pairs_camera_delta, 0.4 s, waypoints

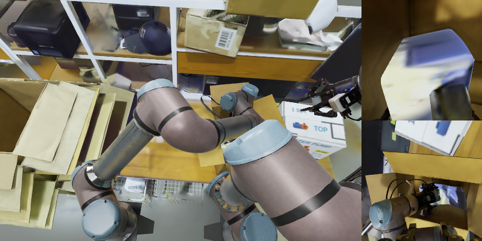R 447 -57 727, -49 23 84, 12 97 -20, 33. L 244 104 1074, -23 80 56, 94 4 33, 87. Camera 1090, 1 -49 -87

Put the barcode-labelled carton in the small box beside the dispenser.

R: grip=-1 | L: position x=+36 y=-86 z=-129 rotation rx=+0.4 ry=-1.3 rz=-5.4 grip=+1
